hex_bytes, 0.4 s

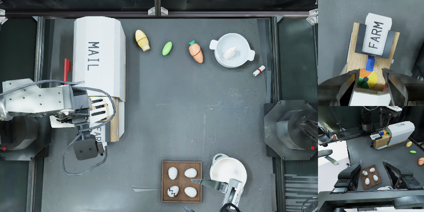R 85 607 -155, -82 50 29, 34 1 94, 61. L -181 661 45, -5 99 -10, -97 -7 -24, 35. Camera 851, 1 99 11, 100 -1 0

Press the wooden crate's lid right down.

8008008008008008000007E47E99257FF8029C467C
